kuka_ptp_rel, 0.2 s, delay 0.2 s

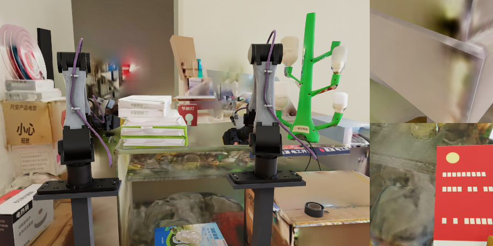R joints -14 110 35 36 -28 -14, 411 -286 17, 79 28 -55, 28 -96 -9, 61. L joints 12 122 55 53 69 11, 461 199 113, 53 -85 -9, -85 -53 5, 0. Camera -711 61 315, 98 -12 -18, -12 -99 0

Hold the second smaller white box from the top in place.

R: PTP_REL {A1 0.50, A2 -0.09, A3 0.09, A4 -0.36, A5 0.32, A6 -0.20}
R: GRIP(60.1)
L: PTP_REL {A1 0.03, A2 -0.03, A3 -0.13, A4 0.11, A5 0.03, A6 0.03}
